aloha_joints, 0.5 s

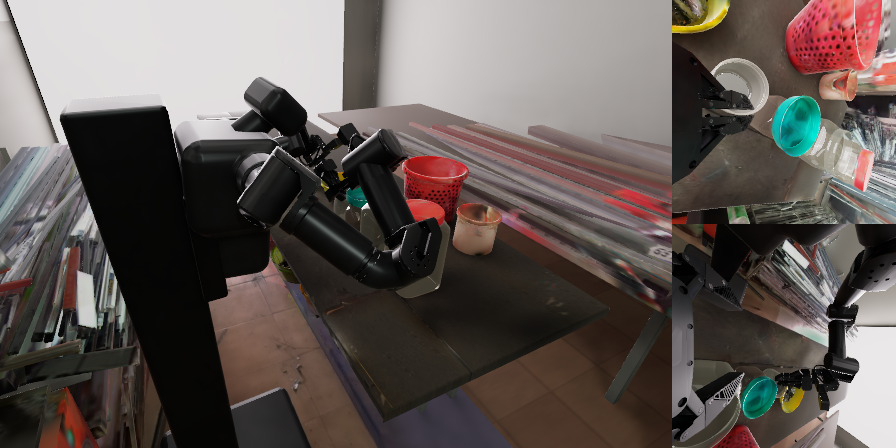R joints -54 -35 39 -146 -26 76 65, 284 48 283, -10 70 -71, 96 26 12, 103. L joints -2 55 9 -109 17 44 -73, 435 321 122, 27 -65 -71, -86 -50 13, 10. Camera -174 -873 762, 38 78 -50, 90 -43 1
[-0.039, 0.965, 0.149, -1.900, 0.292, 0.762, -1.268, 0.09, -0.949, -0.614, 0.679, -2.543, -0.460, 1.321, 1.129, 1.00]

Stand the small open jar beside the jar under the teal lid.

[-0.043, 0.967, 0.140, -1.895, 0.290, 0.763, -1.269, 0.58, -0.949, -0.614, 0.679, -2.543, -0.460, 1.321, 1.129, 1.00]
